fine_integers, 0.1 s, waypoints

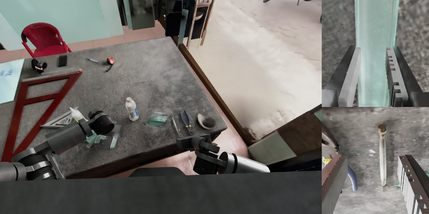R 358 -165 115, 44 8 -90, -17 99 0, 30. L 413 259 30, 3 -1 -100, -15 -99 0, 16. Base. Camera 84 -4 849, 55 -3 -83, -3 -100 2
35797,-16520,11486,-2211,26716,575,2988,41300,25894,2968,31270,-2286,525,1616,0,0,0

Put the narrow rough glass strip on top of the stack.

35783,-16461,11501,-2311,26659,595,3006,41300,25894,2968,31268,-2306,535,0,-23,31,-6
